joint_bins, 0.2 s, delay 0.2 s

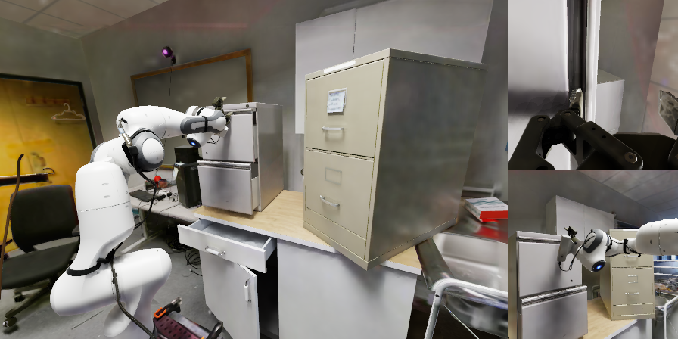R joints 57 12 -45 -78 -158 152 -107, 762 222 673, 86 10 50, -50 -5 87, 81. Camera -168 -551 588, 81 54 -24, 54 -84 -5

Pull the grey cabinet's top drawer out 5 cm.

128 128 128 128 129 128 128 255
